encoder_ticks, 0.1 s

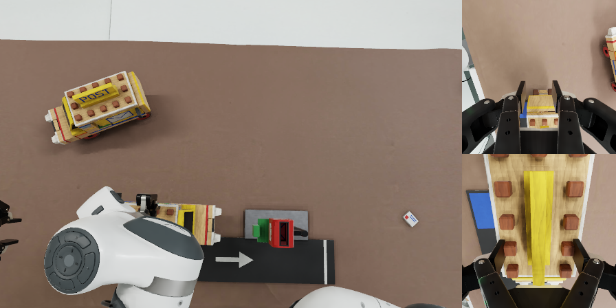R joints 17 38 55 -76 -33 98 -15, 393 165 193, 2 -3 -100, 100 -4 2, 78. L joints 4 -32 -5 -132 -3 102 -83, 393 410 292, 1 0 -100, 100 -8 1, 36. Camera 450 10 878, 15 -2 -99, 0 -100 2
2246,2485,2675,1179,1668,3167,1883,78,2090,1686,1986,542,2011,3212,1108,36

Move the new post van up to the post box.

2177,2403,2729,1056,1725,3218,1902,38,2090,1686,1986,542,2011,3212,1108,36
